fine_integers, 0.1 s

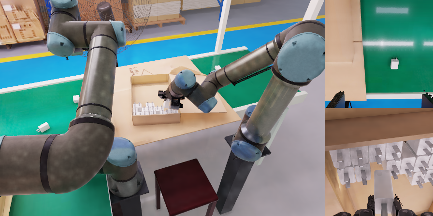R 304 6 141, 60 3 -80, 25 94 22, 22. L 372 377 417, 47 2 -88, -1 100 2, 88. Camera -547 330 906, 70 -24 -67, -32 -95 1
30403,563,14138,4122,24702,1722,2199,37250,37665,41658,-108,26478,305,8758

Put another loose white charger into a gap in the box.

30392,575,13640,4115,24721,1696,9,37251,37664,41657,-108,26478,305,8760
